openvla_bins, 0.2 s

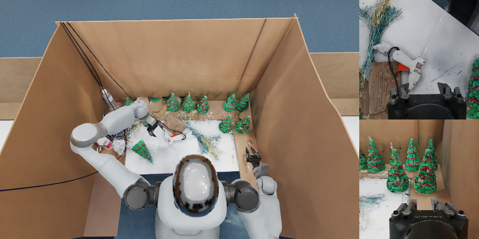R 464 190 1279, -1 -58 82, 100 -2 0, 31. L -141 95 1335, 32 52 79, -64 74 -22, 66. Camera 1354, -2 -46 -89

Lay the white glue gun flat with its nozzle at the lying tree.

128 128 128 128 128 128 79 137 125 138 128 131 155 163
